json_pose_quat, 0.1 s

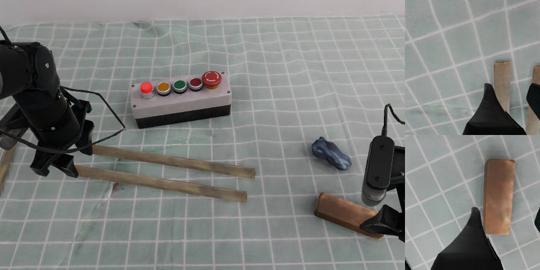R 233 -207 62, 14 30 -94, 90 -44 -1, 63. L 346 258 39, -3 0 -100, 95 -33 -3, 40. Camera 30 31 517, 60 2 -80, -2 -100 -3
{"right": {"position": [0.233, -0.207, 0.062], "rotation": [0.093, -0.836, -0.522, -0.142], "gripper": 0.063}, "left": {"position": [0.346, 0.258, 0.039], "rotation": [0.008, -0.814, -0.581, 0.013], "gripper": 0.040}}

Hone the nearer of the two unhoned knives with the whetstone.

{"right": {"gripper": 0.064}, "left": {"position": [0.344, 0.253, 0.041], "rotation": [0.008, -0.799, -0.601, 0.009], "gripper": 0.042}}
